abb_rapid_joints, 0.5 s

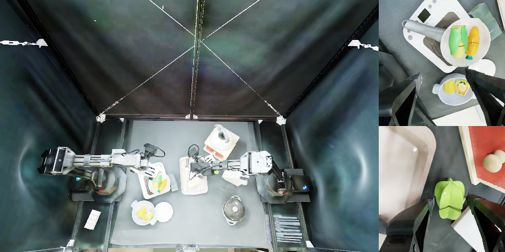R joints -6 32 0 -20 86 58, 104 -114 37, 30 -47 -83, 44 -70 56, 44. L joints 3 -22 31 2 80 -66, 16 234 188, 3 -1 -100, -37 -93 0, 58. Camera -248 43 1250, 45 -2 -89, 0 -100 3
T_ROB_R: MoveAbsJ [-6.3,31.9,-0.5,-19.6,86.3,58.4], vmax, fine, tool0;
T_ROB_R: g_MoveTo 43.9;
T_ROB_L: MoveAbsJ [3.2,-21.6,30.5,2.0,80.1,-66.4], vmax, fine, tool0;
T_ROB_L: g_MoveTo 57.6;

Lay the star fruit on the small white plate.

T_ROB_R: MoveAbsJ [-6.4,31.8,-0.5,-19.6,86.3,58.4], vmax, fine, tool0;
T_ROB_R: g_MoveTo 0.0;
T_ROB_L: g_MoveTo 58.5;
